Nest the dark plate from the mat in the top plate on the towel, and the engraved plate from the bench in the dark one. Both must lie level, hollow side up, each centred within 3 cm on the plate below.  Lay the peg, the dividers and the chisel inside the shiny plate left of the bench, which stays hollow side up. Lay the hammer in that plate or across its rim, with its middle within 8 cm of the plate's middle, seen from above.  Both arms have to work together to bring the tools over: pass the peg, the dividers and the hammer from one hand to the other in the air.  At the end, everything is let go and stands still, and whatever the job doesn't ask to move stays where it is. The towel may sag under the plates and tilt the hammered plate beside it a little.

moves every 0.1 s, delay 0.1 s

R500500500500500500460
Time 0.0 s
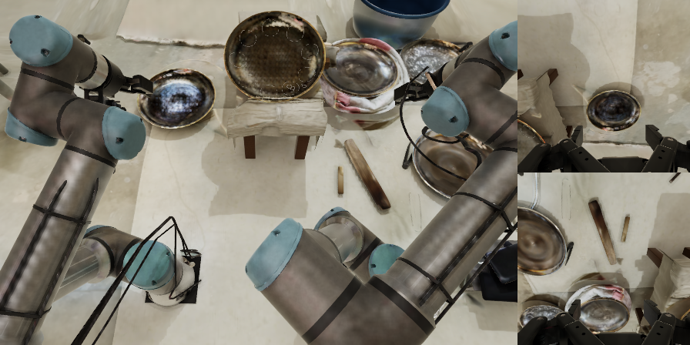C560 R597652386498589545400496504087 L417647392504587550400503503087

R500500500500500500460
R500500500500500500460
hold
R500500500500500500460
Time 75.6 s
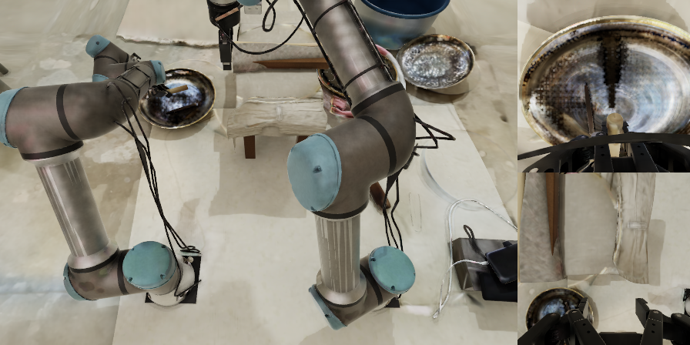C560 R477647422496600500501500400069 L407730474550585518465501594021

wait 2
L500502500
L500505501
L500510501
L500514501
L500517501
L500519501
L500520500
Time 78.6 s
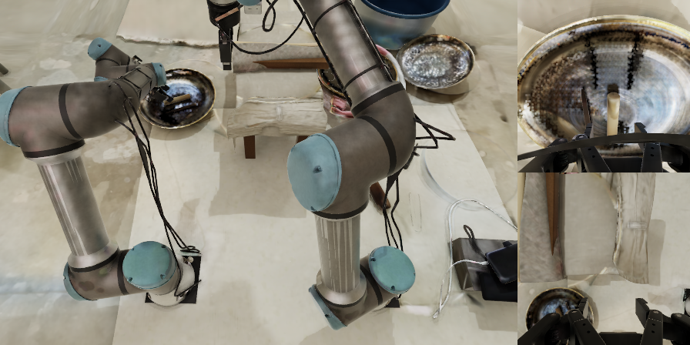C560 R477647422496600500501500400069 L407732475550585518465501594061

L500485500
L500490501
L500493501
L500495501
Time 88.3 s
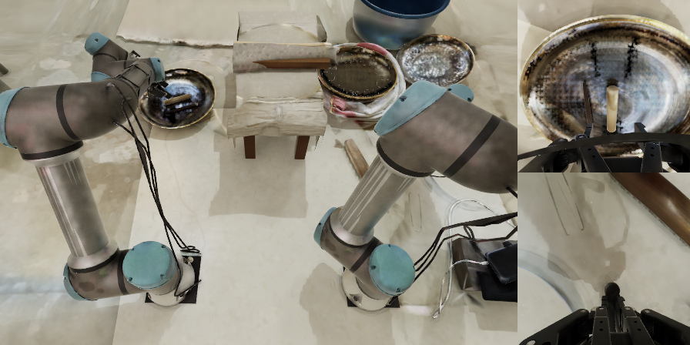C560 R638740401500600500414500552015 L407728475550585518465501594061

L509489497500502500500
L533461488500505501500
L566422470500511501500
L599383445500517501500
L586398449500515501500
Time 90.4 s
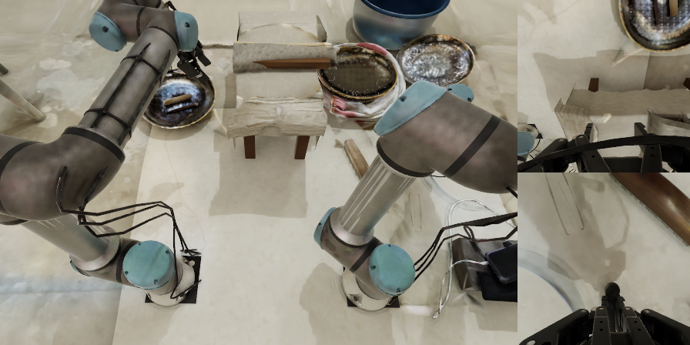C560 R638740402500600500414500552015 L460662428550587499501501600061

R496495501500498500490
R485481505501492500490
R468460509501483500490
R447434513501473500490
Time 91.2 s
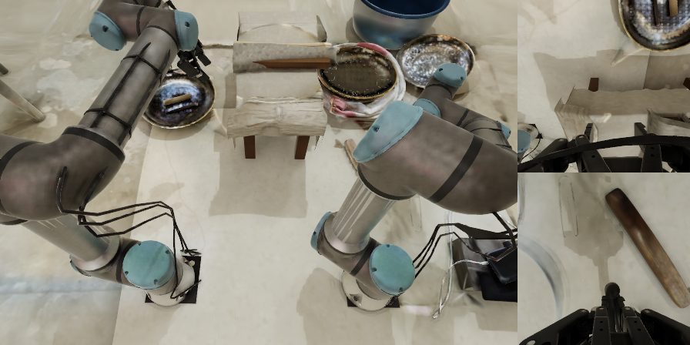C560 R618717404499600500402499520015 L460662428550587499501501600061

R401399475501457500490
R420420477501465500490
R412415464501462500490
R412416453501461500490
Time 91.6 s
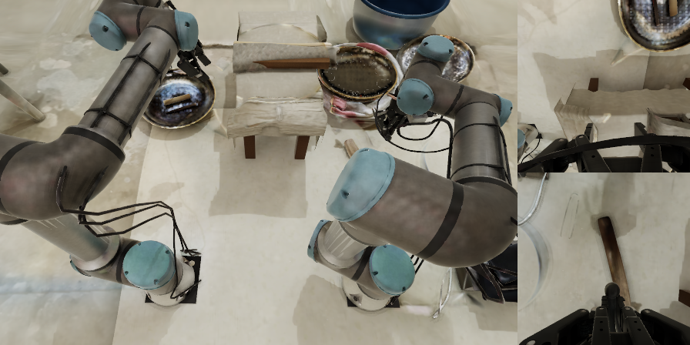C560 R599699399499600500400499492015 L460662428550587499501501600061

R431434460501470500490
R432436453501470500490
R441445454501473500490
R452456460501478500490
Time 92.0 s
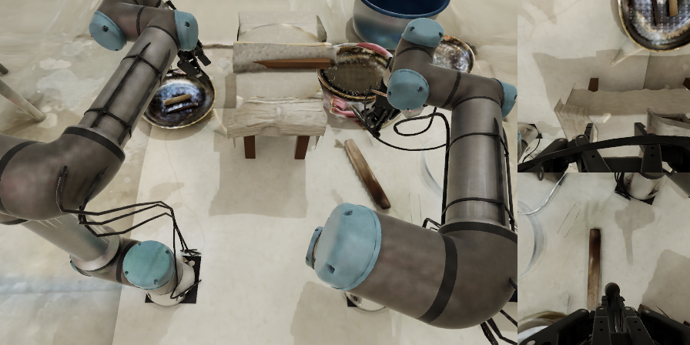C560 R580680387499600500407499462015 L460662428550587499501501600061

R466469470501484500490
R479480481501490500490
R489489490501495500490
R495493495
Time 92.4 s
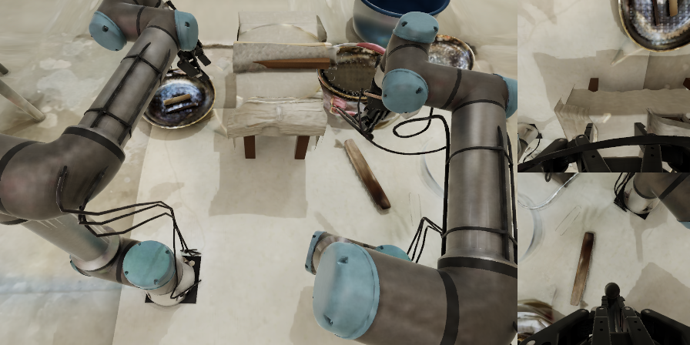C560 R572673380499600500413499450015 L460662428550587499501501600061

R497496498
R499497499
R499498500
hold
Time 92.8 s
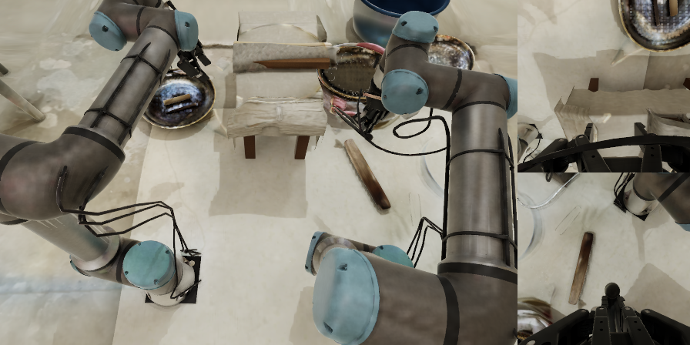C560 R572672379499600501414499450015 L460662428550587499501501600061

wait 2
R498498505500498500490
R490491519500492500490
R476482540500484500490
R455474564500474500490
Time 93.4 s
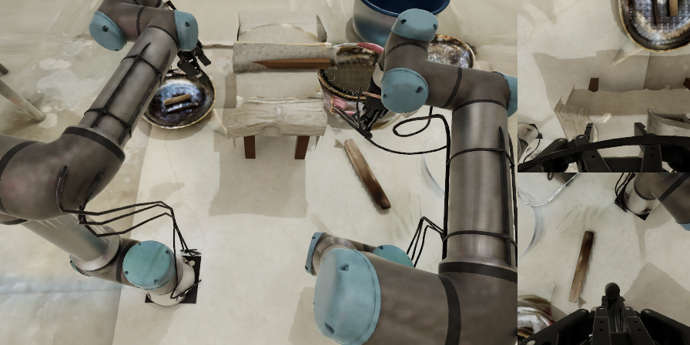C560 R570671382499600501415500447015 L460662428550587499501501600061

R430470585500465500490
R401471601500457500490
R415479582500465500490
R391486585500461501490
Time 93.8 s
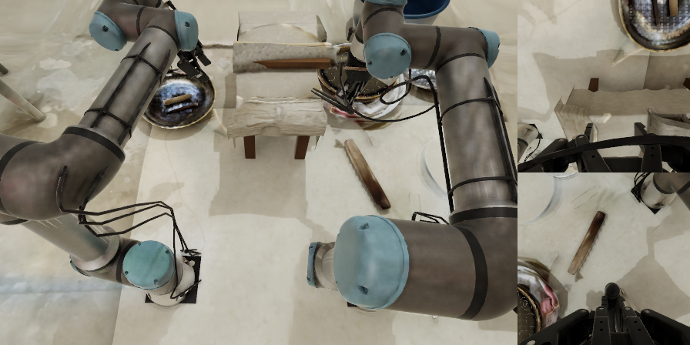C560 R556664399499600501431500427015 L460662428550587499501501600061

R416493560500472500490
R389499563500466500490
R365507560500462500490
R386508547500469500490
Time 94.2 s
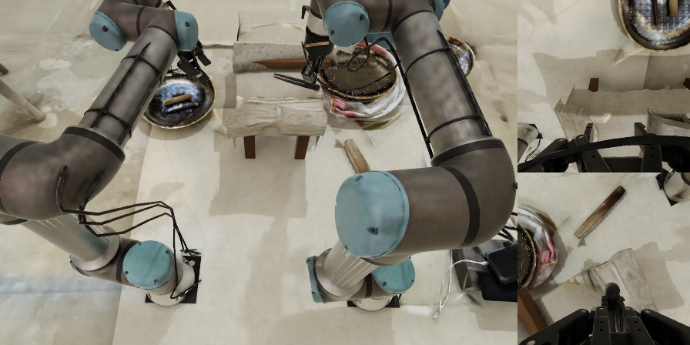C560 R528661417498600501458500409015 L460662428550587499501501600061

R369515541500467500490
R403514526500476500490
R394519520500475500490
R397521514500476500490
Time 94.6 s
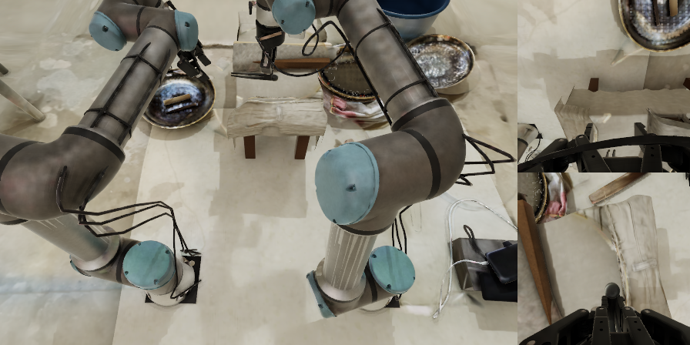C560 R503663425498600501480500402015 L460662428550587499501501600061

R410520509500480500490
R435516505499485500490
R459511502499491500490
R479507501499495500490
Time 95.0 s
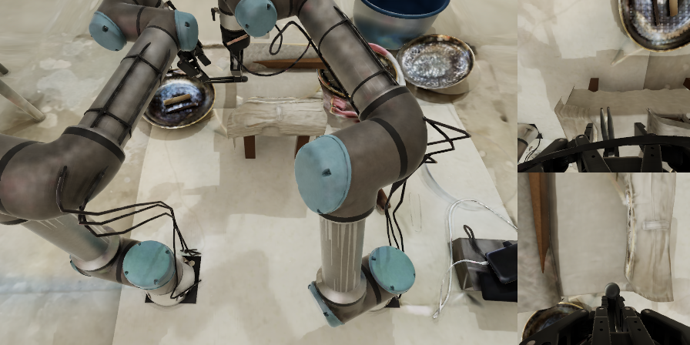C560 R481667427497600501496501400015 L460662428550587499501501600061

R490505500
R495503500
R498503500
R499502500
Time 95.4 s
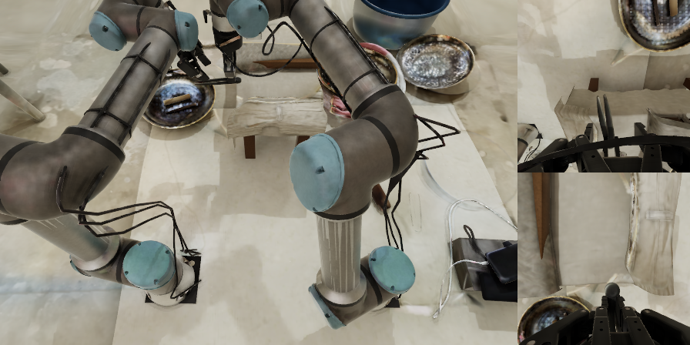C560 R477668427497600500500500400015 L460662428550587499501501600061

hold
hold
hold
hold
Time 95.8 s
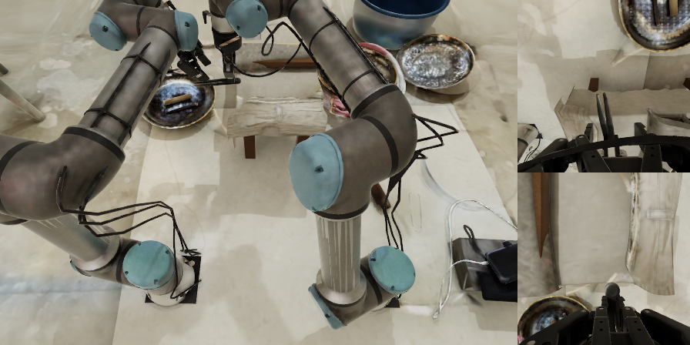C560 R477668427497600500500500400015 L460662428550587499501501600061

hold
R500498500
R498496500
R496492501
R493488501
R491486501
R490484500
R490483500
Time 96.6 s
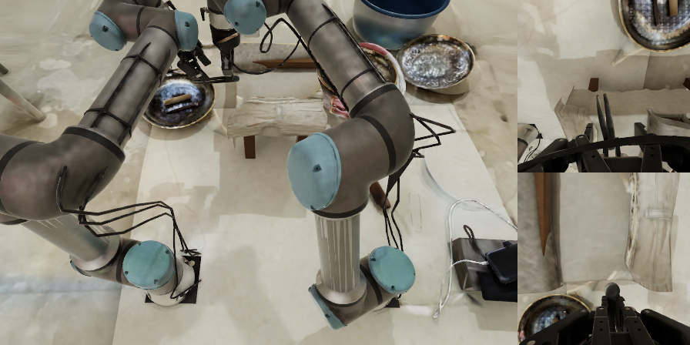C560 R476666427497600500500500400015 L460662428550587499501501600061

R490483500
R491485500
R492487500
R494491500
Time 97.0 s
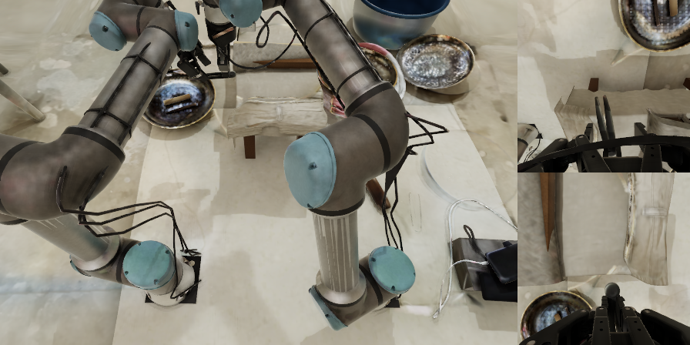C560 R474662427497600500500500400015 L460662428550587499501501600061

R496494500
R498497500
hold
hold
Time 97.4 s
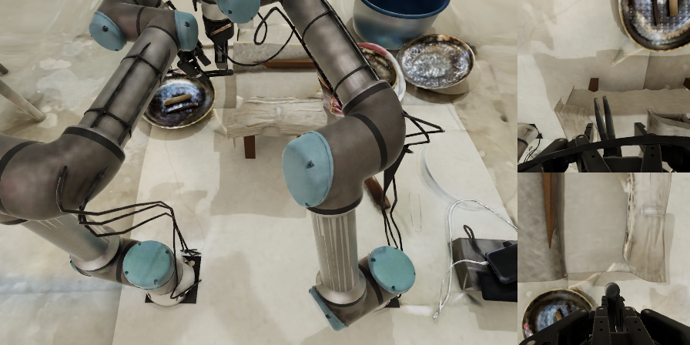C560 R473660427497600500500500400015 L460662428550587499501501600061

hold
hold
L500500500500500500460
L500500500500500500460
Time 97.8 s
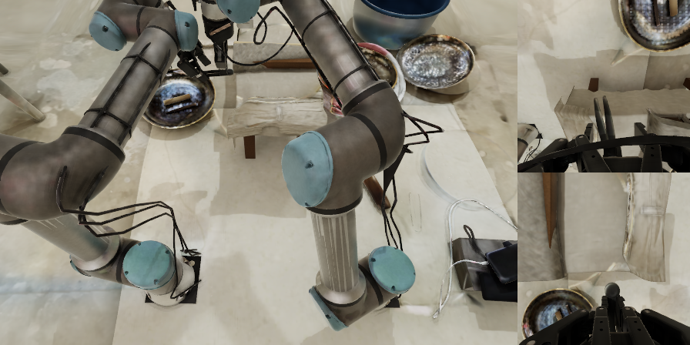C560 R472660427497600500500500400015 L460662428550587499501501600061

L500500500500500500460
hold
L500500500500500500460
R499501497 L500500501501500500471
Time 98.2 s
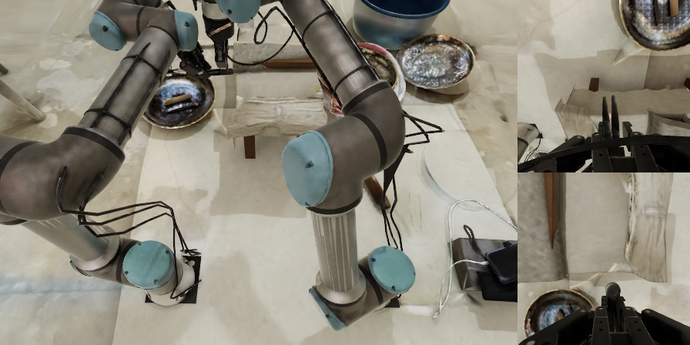C560 R473660428497600501499501400017 L460662427550587499501501600026

R499500497 L500500501501500499478
R499500497 L500500501501500499479
R498500497 L500500501501500499480
R498500497 L500499501501500500480
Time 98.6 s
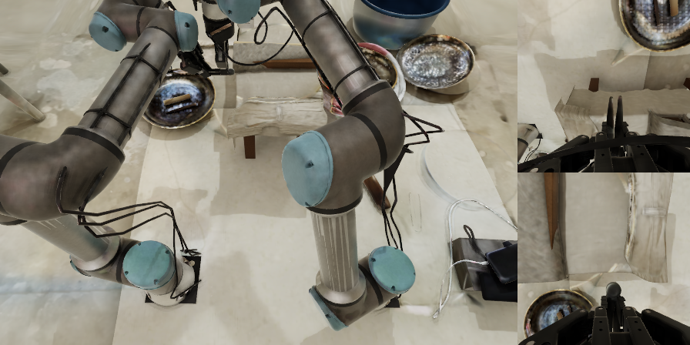C560 R473660428497600501499500400017 L460662427550586499501501600020

R498500497 L500499501500500500480
R498500497
R498500497
R499500497
R499500497
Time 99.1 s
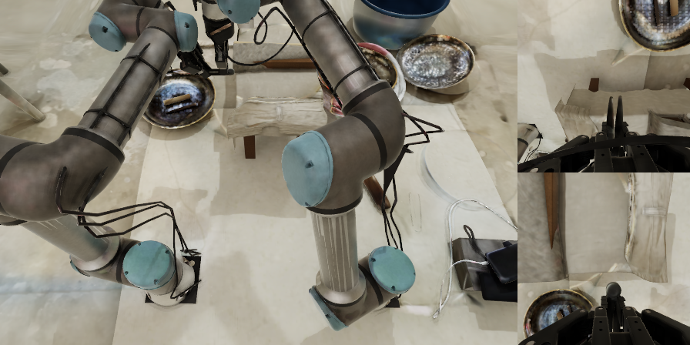C560 R473660428497600500499500400017 L460662427550586499501501600020

R499500498
R499500498
R499500498500500500530
R499500498500500500530
R499500498500500500530
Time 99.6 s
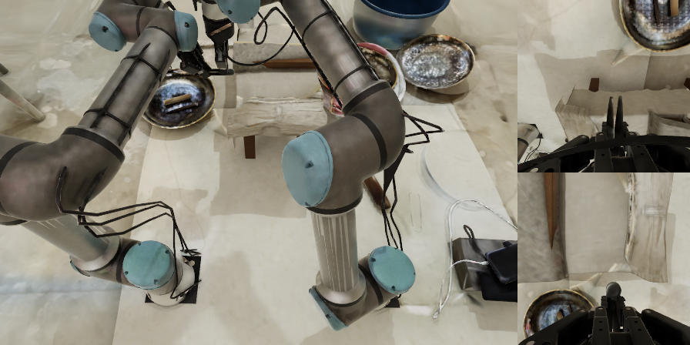C560 R473660428497600500499500400017 L460662427550586499501501600020

R499500497499500500530
R501495498500500500519
R503491499
R505486499
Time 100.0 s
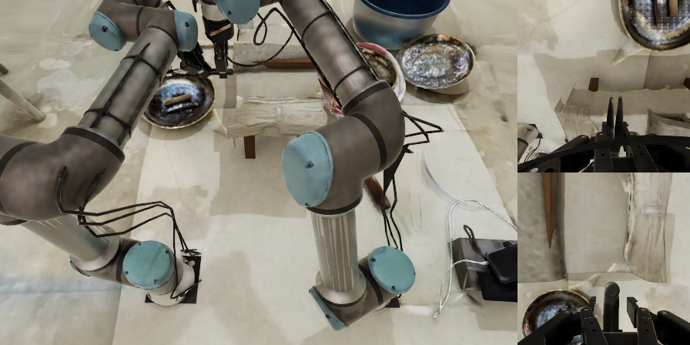C560 R473660427498600500499500400047 L460662428550586499501501600020

R507482500
R509480500500500501535
R509478500500500501535
R509479500500500501535
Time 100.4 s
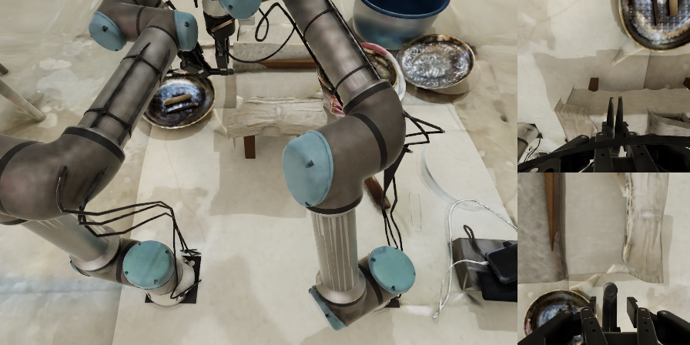C560 R474657427498600500499500400047 L460662428550586499501501600020

R508480500500500500535
R506485500500500500518
R504490500
R503495501
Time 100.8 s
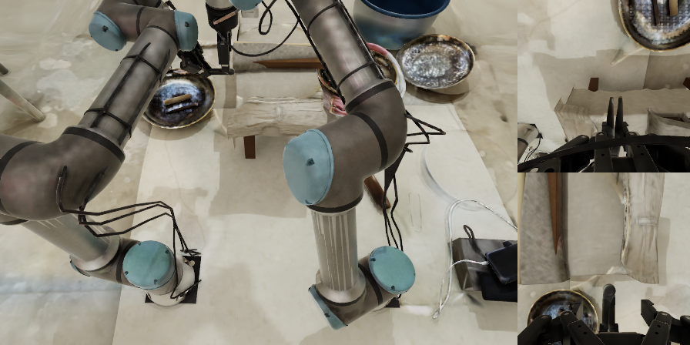C560 R476652427497600500499500400081 L460662428550586499501501600020

R502499501
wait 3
L497505509500499500490
L488520533500496500490
L472544568500491499490
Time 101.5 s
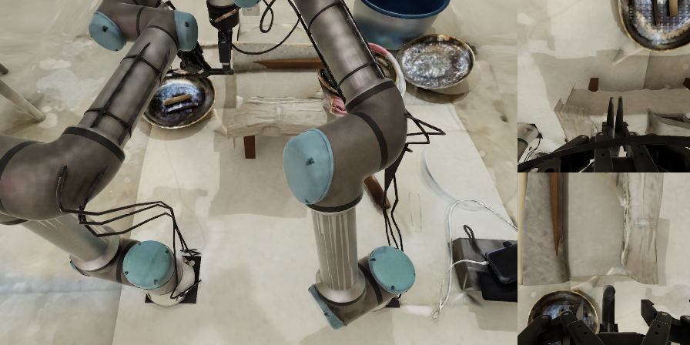C560 R476652427497600500499500400081 L460662428550586499500501600020

L450573604500486499490
L454565591500488499490
L433590607500484499490
L447570579500488499490
